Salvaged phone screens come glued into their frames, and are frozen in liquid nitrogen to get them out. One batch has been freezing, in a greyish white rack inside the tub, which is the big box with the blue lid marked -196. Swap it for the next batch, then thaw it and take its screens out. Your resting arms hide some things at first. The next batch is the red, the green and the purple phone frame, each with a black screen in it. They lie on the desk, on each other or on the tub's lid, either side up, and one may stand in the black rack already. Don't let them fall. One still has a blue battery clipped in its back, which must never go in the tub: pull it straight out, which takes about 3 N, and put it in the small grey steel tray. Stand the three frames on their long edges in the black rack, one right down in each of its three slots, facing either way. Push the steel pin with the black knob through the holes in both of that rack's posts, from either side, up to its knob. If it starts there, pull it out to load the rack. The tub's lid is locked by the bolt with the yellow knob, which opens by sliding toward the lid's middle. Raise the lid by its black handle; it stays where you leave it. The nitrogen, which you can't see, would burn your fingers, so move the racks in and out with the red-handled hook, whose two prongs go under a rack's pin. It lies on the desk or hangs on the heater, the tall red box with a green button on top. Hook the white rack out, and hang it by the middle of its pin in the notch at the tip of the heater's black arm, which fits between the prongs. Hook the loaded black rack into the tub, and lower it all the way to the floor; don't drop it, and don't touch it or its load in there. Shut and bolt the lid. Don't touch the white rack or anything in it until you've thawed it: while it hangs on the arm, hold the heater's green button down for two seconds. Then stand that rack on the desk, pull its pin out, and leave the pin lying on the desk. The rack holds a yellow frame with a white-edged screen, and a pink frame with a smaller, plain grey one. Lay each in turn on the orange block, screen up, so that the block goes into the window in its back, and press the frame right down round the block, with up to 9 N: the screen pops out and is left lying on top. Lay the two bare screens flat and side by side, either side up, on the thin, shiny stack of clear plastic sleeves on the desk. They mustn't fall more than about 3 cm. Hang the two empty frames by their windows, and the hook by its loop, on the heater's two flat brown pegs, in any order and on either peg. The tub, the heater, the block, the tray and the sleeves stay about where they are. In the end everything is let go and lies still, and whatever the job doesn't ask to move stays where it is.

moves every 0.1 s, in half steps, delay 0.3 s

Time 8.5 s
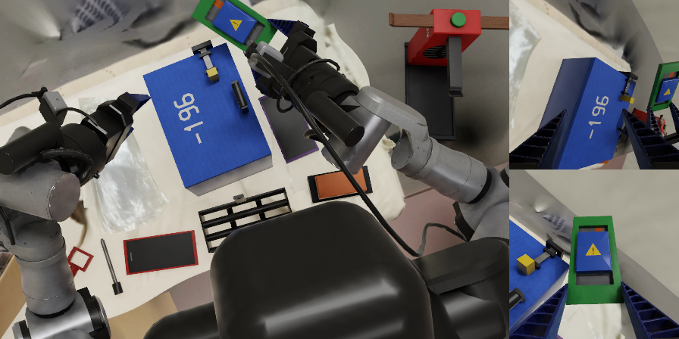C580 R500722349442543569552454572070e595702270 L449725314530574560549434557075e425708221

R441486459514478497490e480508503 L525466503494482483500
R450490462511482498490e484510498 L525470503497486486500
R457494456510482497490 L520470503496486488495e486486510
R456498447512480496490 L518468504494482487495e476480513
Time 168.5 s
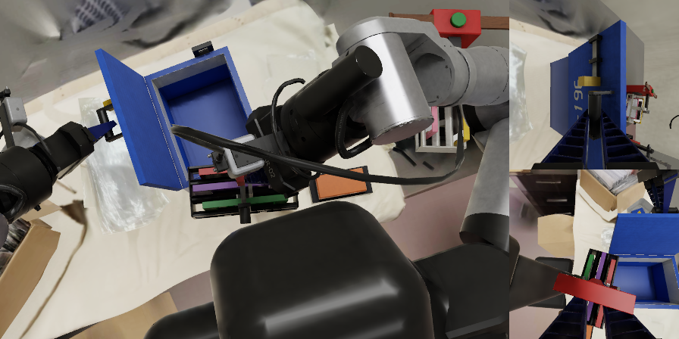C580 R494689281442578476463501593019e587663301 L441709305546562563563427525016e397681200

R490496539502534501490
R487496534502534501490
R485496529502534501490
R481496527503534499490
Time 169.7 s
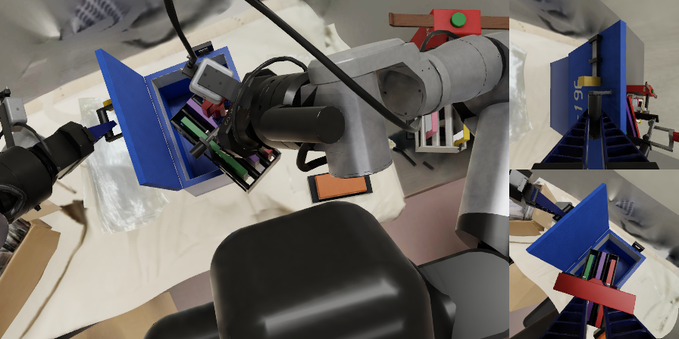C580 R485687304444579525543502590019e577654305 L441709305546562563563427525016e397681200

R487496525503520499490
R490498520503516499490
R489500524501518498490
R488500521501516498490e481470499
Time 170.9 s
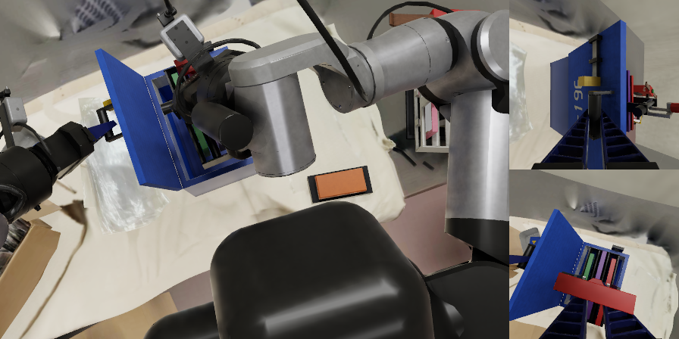C580 R477688317459580544576502565019e563643307 L441709305546562563563427525016e397681200

R499496504
R501496503
hold
hold
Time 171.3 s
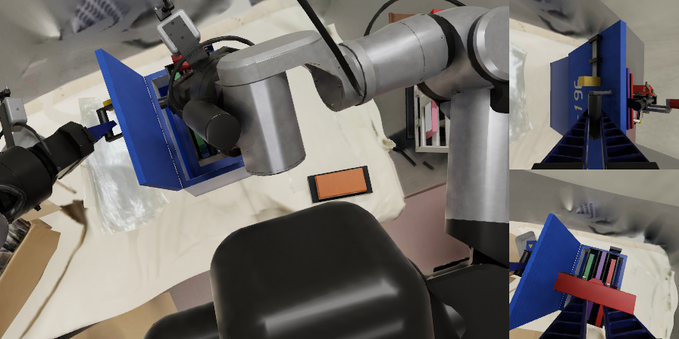C580 R476688319462580546578502562019e561640306 L441709305546562563563427525016e397681200

hold
hold
hold
hold
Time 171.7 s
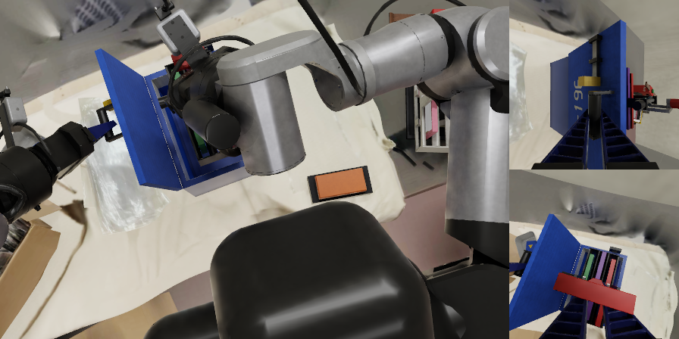C580 R476688319462580546578501562019e561640306 L441709305546562563563427525016e397681200

hold
hold
hold
hold
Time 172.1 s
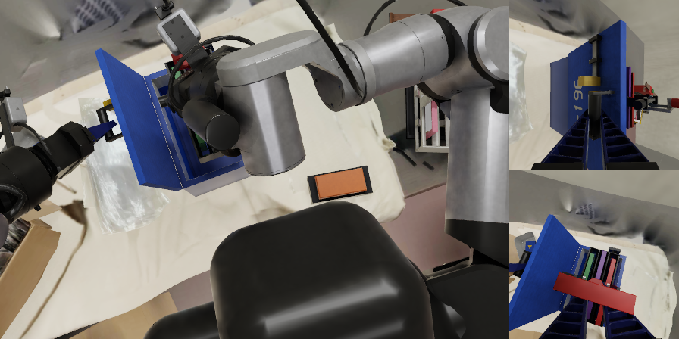C580 R476688319462580547578501562019e561640306 L441709305546562563563427525016e397681200

hold
hold
hold
hold
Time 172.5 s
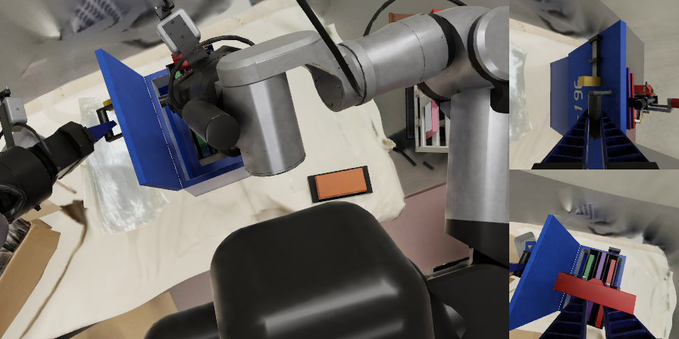C580 R477688319462580547578501562019e561640306 L441709305546562563563427525016e397681200

hold
hold
hold
hold
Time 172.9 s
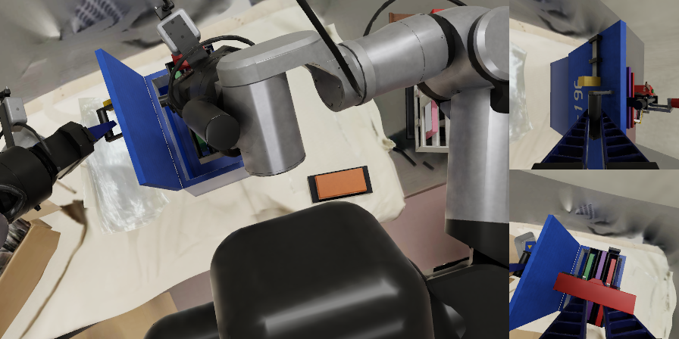C580 R477688319462580547578501562019e561640306 L441709305546562563563427525016e397681200

hold
hold
hold
hold
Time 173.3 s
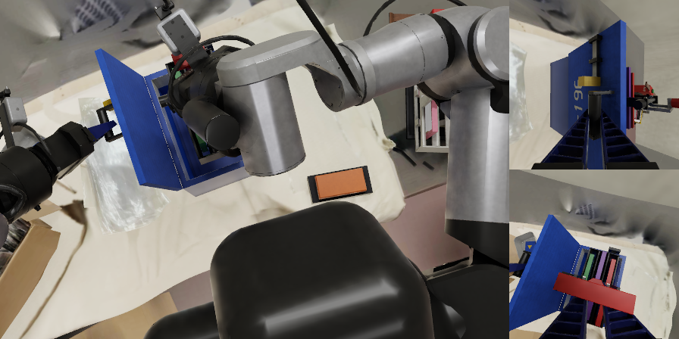C580 R477688319462580547578501562019e561640306 L441709305546562563563427525016e397681200

hold
hold
hold
hold
hold
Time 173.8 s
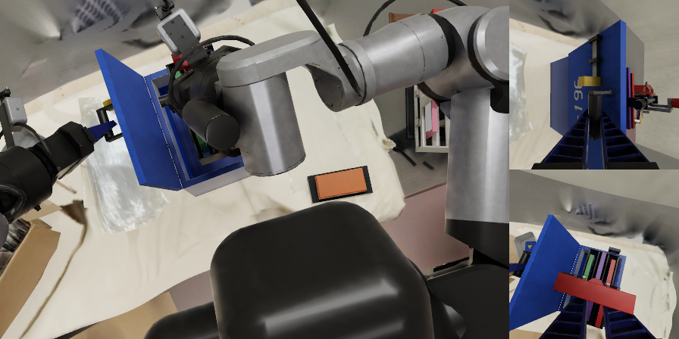C580 R477688319462580547578501562019e561640306 L441709305546562563563427525016e397681200

hold
hold
hold
hold
hold
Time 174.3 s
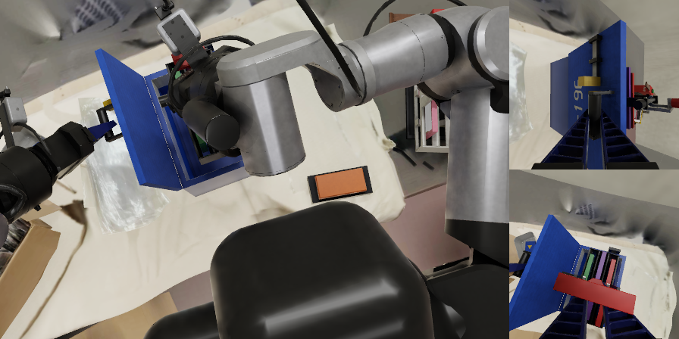C580 R477688319462580547578501562019e561640306 L441709305546562563563427525016e397681200

hold
hold
hold
hold
hold
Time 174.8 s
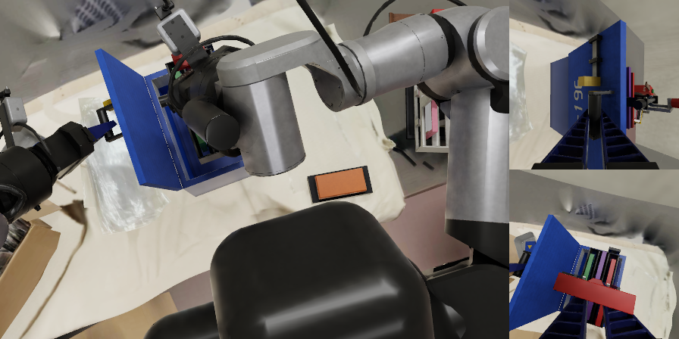C580 R477688319462580547578501562019e561640306 L441709305546562563563427525016e397681200

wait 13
R500512500
R497522501
R498532499
R499532497
R501550498
R501568498e508530503
R502578494498498499490
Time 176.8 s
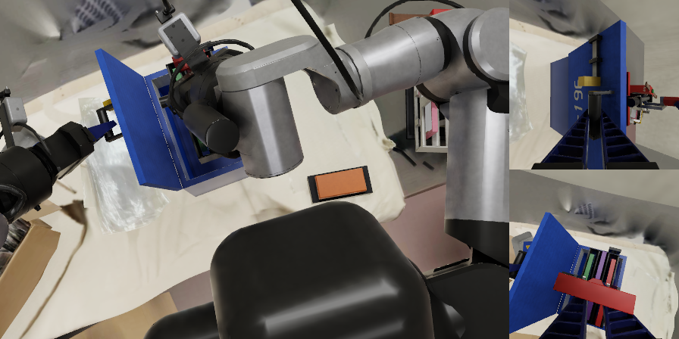C580 R476691320462579548579501562019e561642307 L441709305546562563563427525016e397681200

R502574494
R502576494500498500490
R502576494
R503576492500500500490
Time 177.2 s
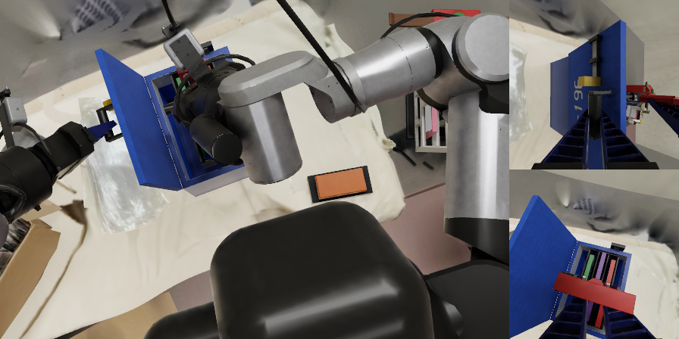C580 R476704320461579548578501562019e563648307 L441709305546562563563427525016e397681200

R502572494
R503548492
R501540496
R498540499
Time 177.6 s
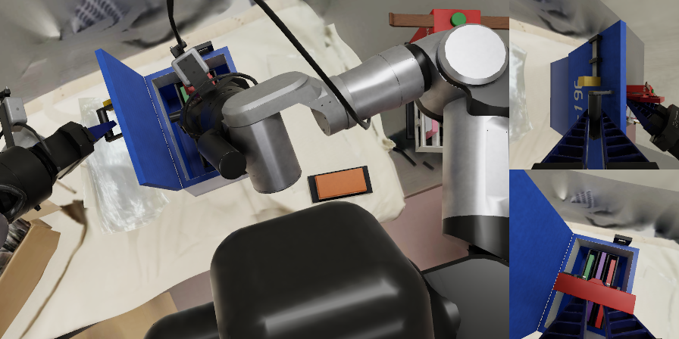C580 R476718319461578549578500562019e563656306 L441709305546562563563427525016e397681200

R502538494500500500490
R503528499e502526494
R501524496
R501524496
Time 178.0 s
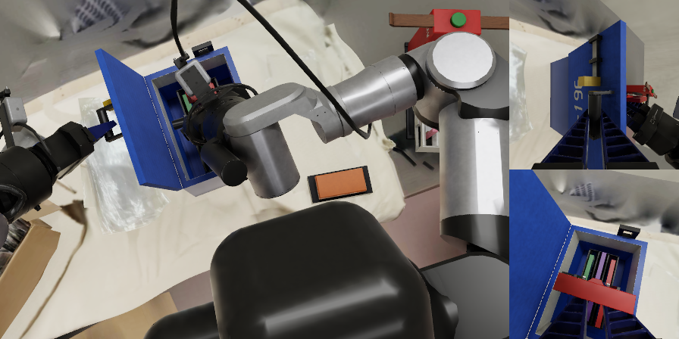C580 R476727319461578549578500563019e563661306 L441709305546562563563427525016e397681200

R501520498
R501516498
R503518499
R501520496
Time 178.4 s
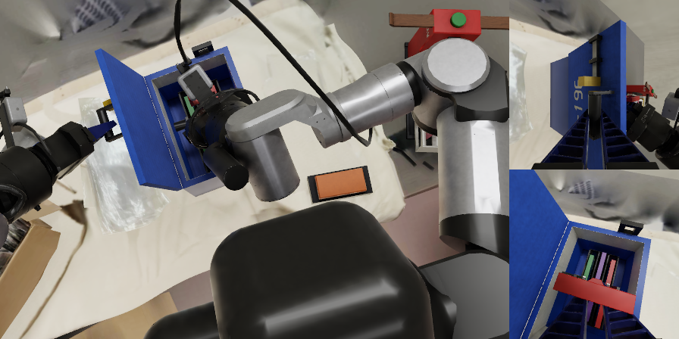C580 R476731319460577549578500563019e563665305 L441709305546562563563427525016e397681200

R504522495
R504524495
R504518495
R504512495
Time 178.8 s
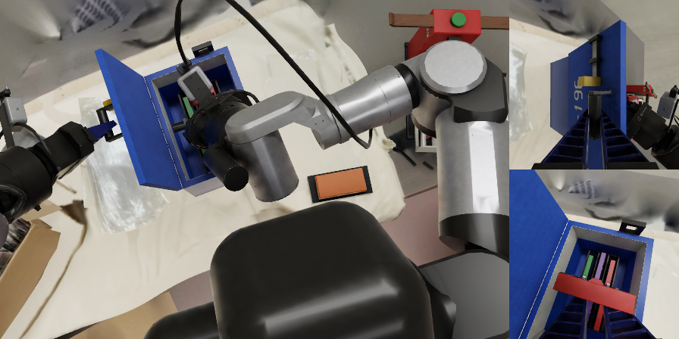C580 R476733319460577550578500563019e563666305 L441709305546562563563427525016e397681200

R504508495
R504508495
R504508495
R504508495
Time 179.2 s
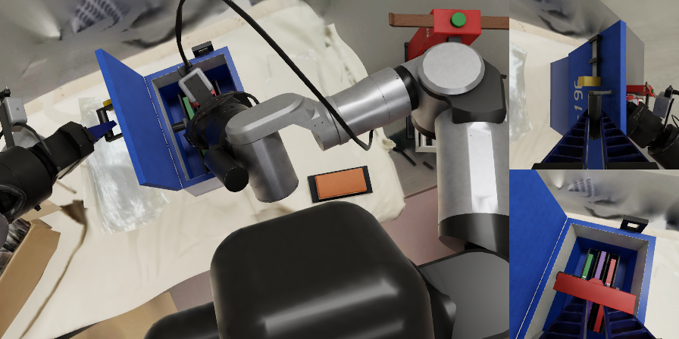C580 R476734319460577550578500563019e563667305 L441709305546562563563427525016e397681200

R504508495
R501506496
R501504498
hold
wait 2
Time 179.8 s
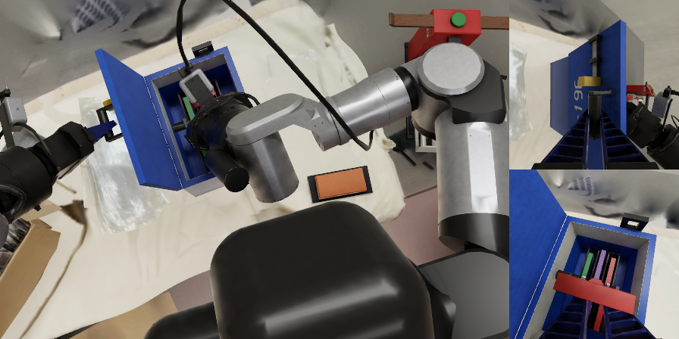C580 R476735319460578549578500563019e563667304 L441709305546562563563427525016e397681200

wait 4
R506500485
R510500472
R510492472
R506484477
R502456488
R498432499
R501416526503508503490
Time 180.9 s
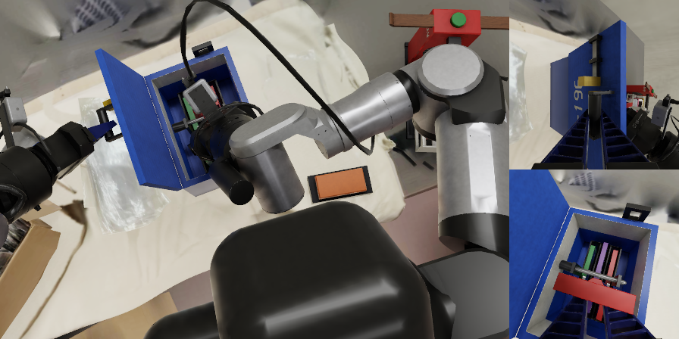C580 R478735314461578549578500563019e564667304 L441709305546562563563427525016e397681200

R508414541502516505490
R513432556501522509490
R517452564500526511490
R519468558499524508490
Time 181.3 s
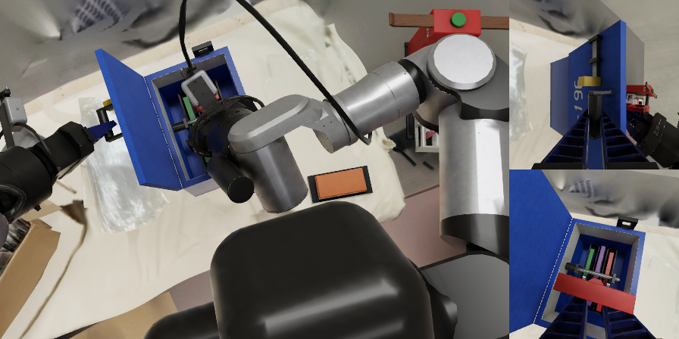C580 R479722315462578549580501560019e564662306 L441709305546562563563427525016e397681200

R528478557499526508490
R540486560498530510490
R536494546499524508490
R540502541500522506490
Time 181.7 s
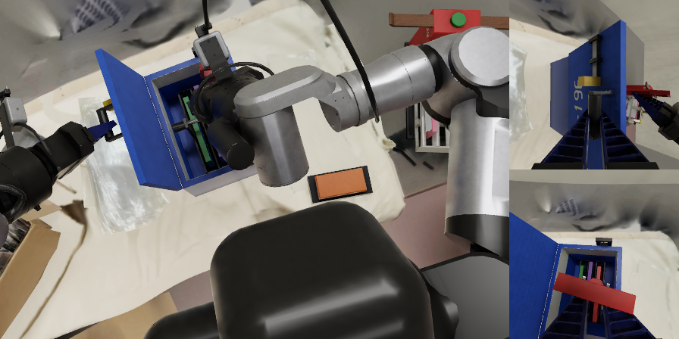C580 R483714326466576555589507545019e567657306 L441709305546562563563427525016e397681200

R550510544499526508490
R550512542499524508490e537518492
R550514538499522508490
R556518538497526508490
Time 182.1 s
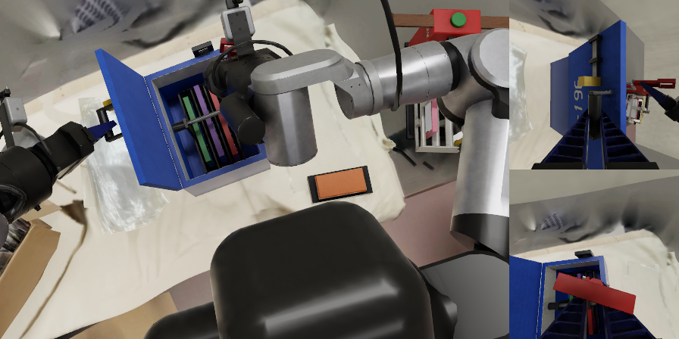C580 R491713336472575560595513528019e573658306 L441709305546562563563427525016e397681200

R553516535498524506490
R551516536499526504490
R556518540499530504490
R548514533499524502490
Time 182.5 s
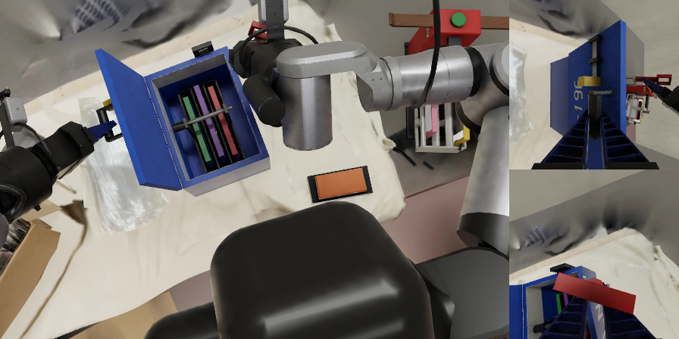C580 R502717344479575563598518511019e581661304 L441709305546562563563427525016e397681200

R550514533500526500490
R556516538498532499490
R543514529498522499490
R540514525496524499490
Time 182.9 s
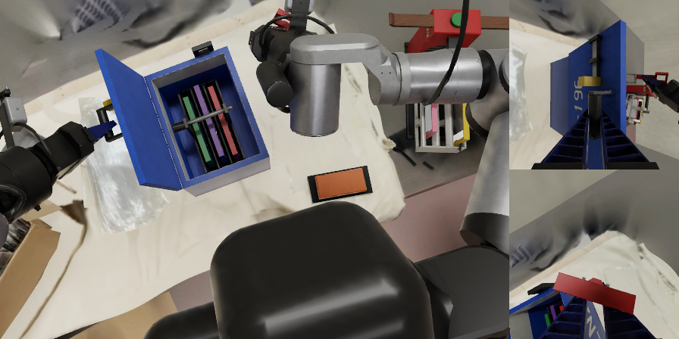C580 R511720350489575565598521493019e584662303 L441709305546562563563427525016e397681200

R551516534497534497490
R559520537496538494490
R556520533496536494490
R554524526494538493490
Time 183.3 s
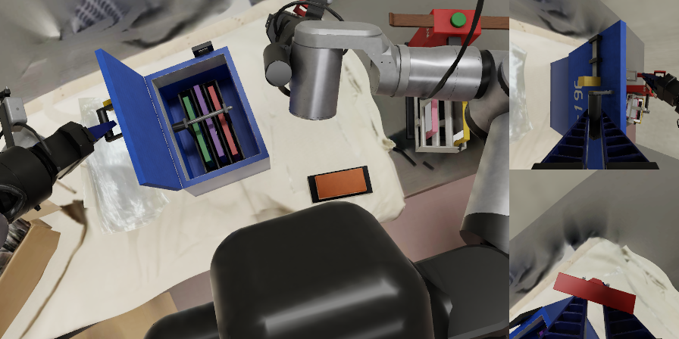C580 R521724357503577564594519473019e583664302 L441709305546562563563427525016e397681200

R552528521494538493490
R552530515496538492490
R553532511496538492490
R550534508495538492490
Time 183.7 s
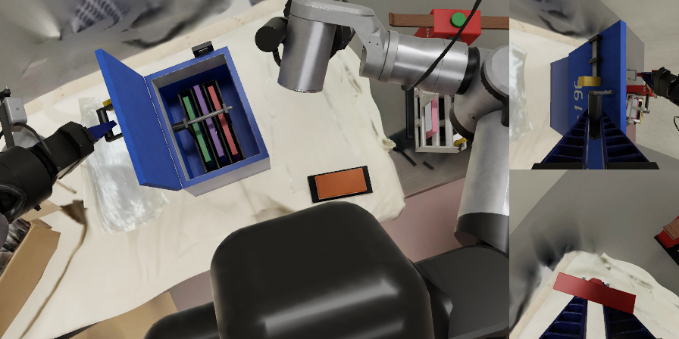C580 R533730362523579557584514447019e579666303 L441709305546562563563427525016e397681200

R551536506494538493490e464500504
R546536502496534494490e467498503
R541528505498528493490
R530524500498524495490
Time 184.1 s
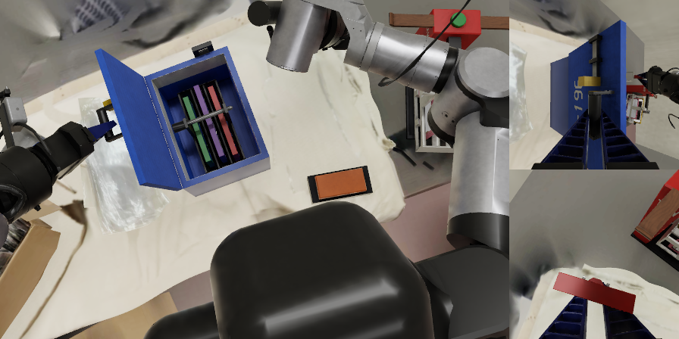C580 R543738364541579545567507426019e572669304 L441709305546562563563427525016e397681200

R516510502499514497490
R513508500498510499490
R513512500498512499490
R513512499499512497490
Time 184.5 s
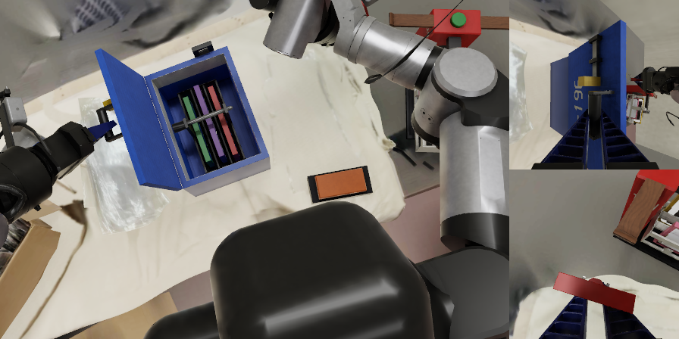C580 R551744364552579534552503415019e566670304 L441709305546562563563427525016e397681200

R511508500501510498490e486492503
R508506501501508498490e488488504
R511502504501506498490
R510506502501508498490
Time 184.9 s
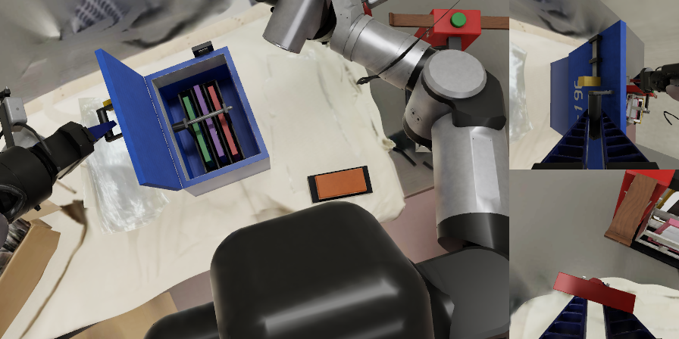C580 R553747363555579528545501411019e563671303 L441709305546562563563427525016e397681200

R508506501501508498490
R504502501
R501498503
R499496504
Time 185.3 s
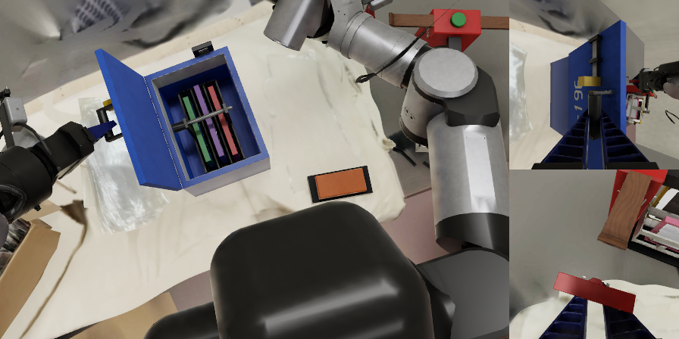C580 R556749363557578525540500408019e561670304 L441709305546562563563427525016e397681200

R499496504
R499496504
R497496503
R497496501
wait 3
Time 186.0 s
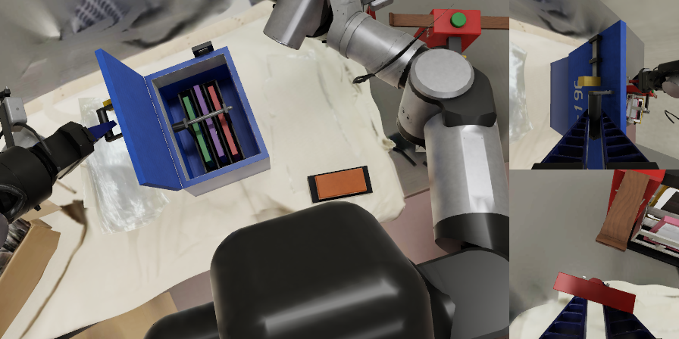C580 R556749363558578525539500408019e560670303 L441709305546562563563427525016e397681200

hold
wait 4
R513498500 L526490512498502506490
R523498500 L551480523496502511490
R524500498 L559480520496506511490
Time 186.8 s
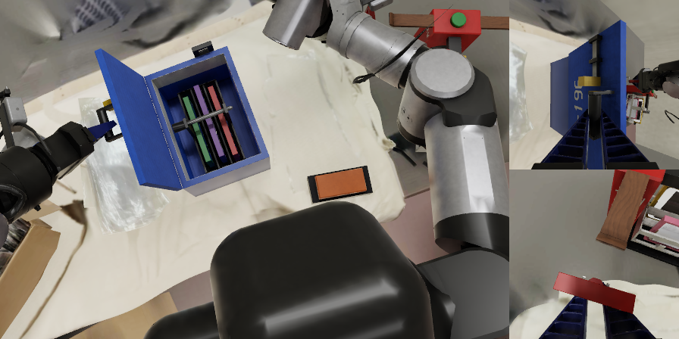C580 R556749363558578525539500408019e561670304 L441709305546562563563427525016e397680201

R527502497 L560488518497506514490
R537502497 L567492521494502515490
R536504496 L560494518495502513490
R533504497 L558502517495504513490
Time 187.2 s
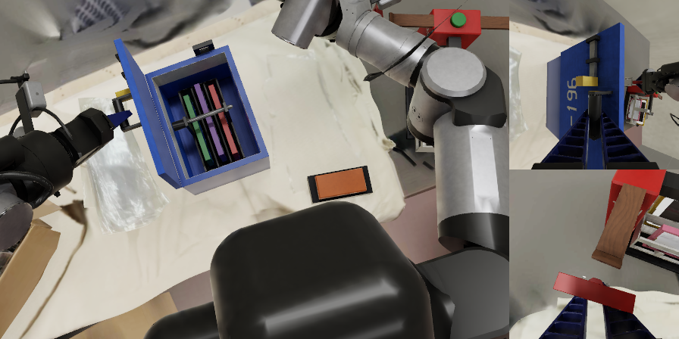C580 R560748363558577525539501408019e565670304 L449706309542567561568432527016e396678210

R536504496 L564508522494504515490
R536504496 L555510518495502513490
R514510497e510490502 L553516518495502513490
R501512498e497494503 L559524520494502515490
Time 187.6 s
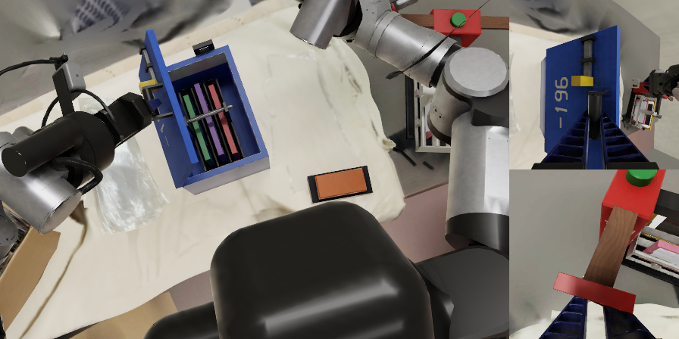C580 R568748363558577525539501408019e571669304 L462706313536573559575440529016e399677225

R499506502 L549522516495502513490
R497508501 L546528515494500515490
R496514500 L549538518494500517490e558514558
R498514499 L543534516495500513490e551512547
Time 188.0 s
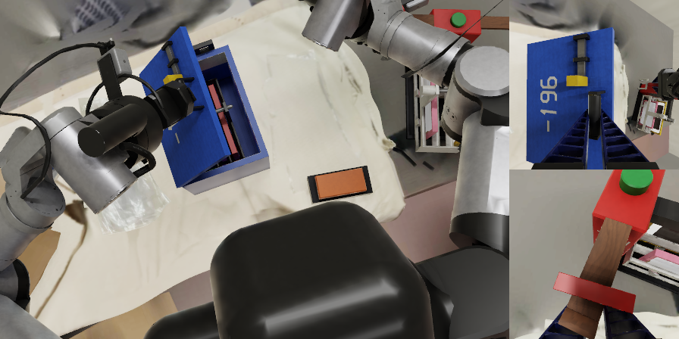C580 R571749363558578525539500408019e575668303 L473709317529578556580448531016e407678241

R501508498 L538540514495500513490
R499504497 L539548515494500515490
R498504499 L532542512493500512490
R498504499 L523538508494500511490
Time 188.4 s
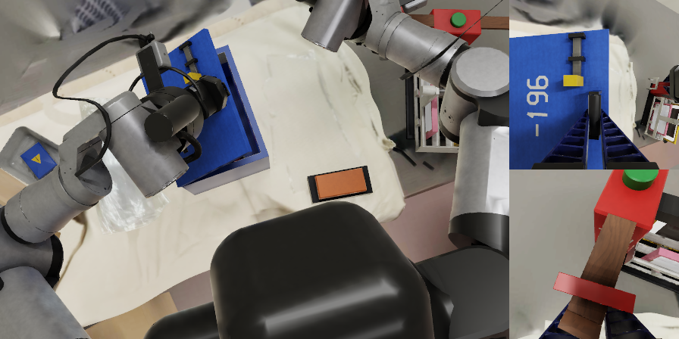C580 R571750363558578525539501408019e574669303 L483716321521582553585458532016e417680251

R498504499 L518538509497500509490
R498504499 L516534508497500509490
R498504499 L511528506497500508490
L505514504
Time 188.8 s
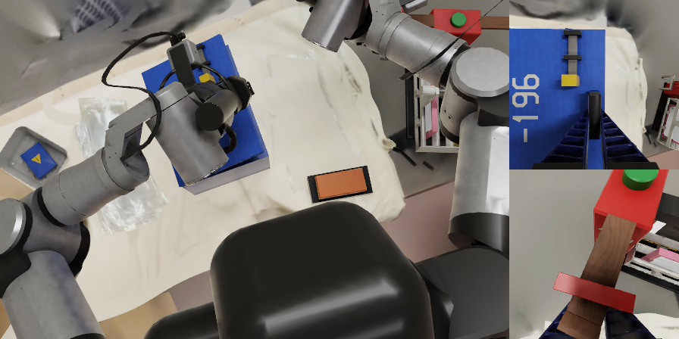C580 R571751363558578525539501408019e574669303 L489725323514586550588466533016e426681257

L503512503499500504490
L505514504498500506490e507490509
L503512503e507490509
Re497490503 L501508503
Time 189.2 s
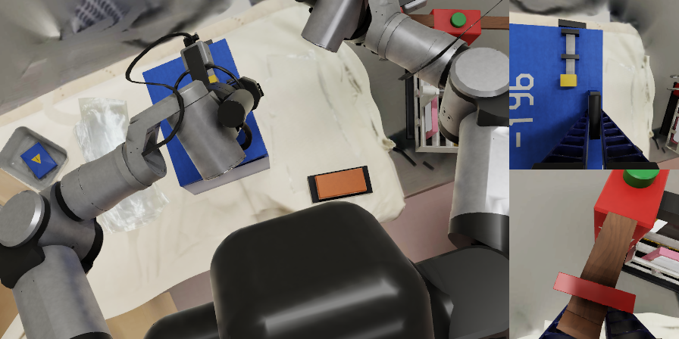C580 R571751363558578525539501408019e574669303 L492730324511587548589471534016e430682259

Re497490503 L501508503499500502490
R501496503 L503510503500498504490
R502496501 L503510503
R499496502 L501506503
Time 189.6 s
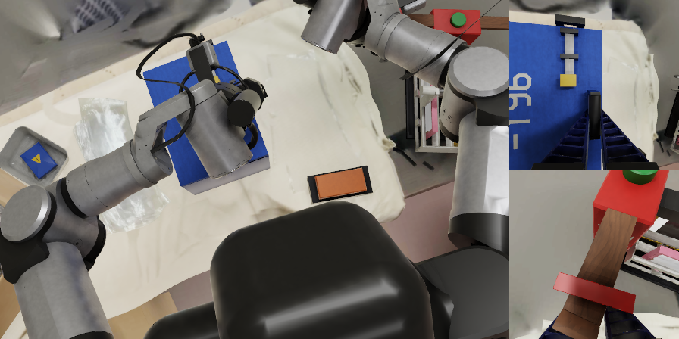C580 R571752363558578525539500408019e573668303 L492733324509588547590473534016e431681260

hold
hold
hold
hold
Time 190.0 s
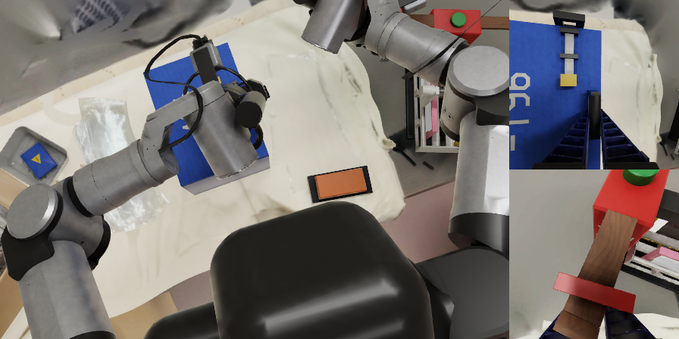C580 R571751363558578525539500408019e574668304 L493735324507588547590475534016e433682260

hold
hold
hold
R500500500500500500516 L499500502500500500515
R502500501500500500516 L499500502500500500515
R502500501500500500513 L500500500500500500512
R500500500 L503498499
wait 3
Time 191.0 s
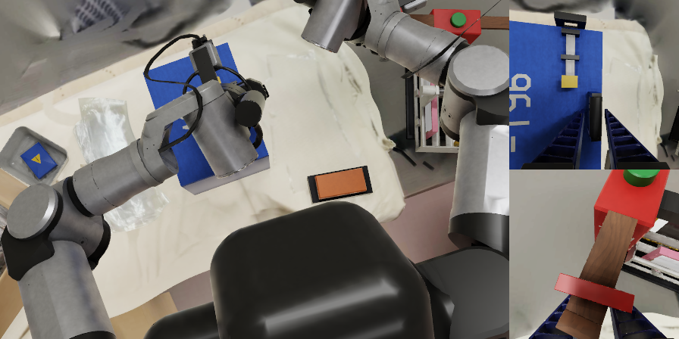C580 R571751363558578525539500408034e573667304 L493735325506588547590475535029e432681260

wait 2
R476466489 L491466490496502500500
R450432479499502502500 L479434482492504499500
R452440491499506508500 L465446508486504497506
R476468502500510513500 L457480529482504496506
R495482502500512511500 L455494535482502496500
R495484502501510509500 L467494526484502496500
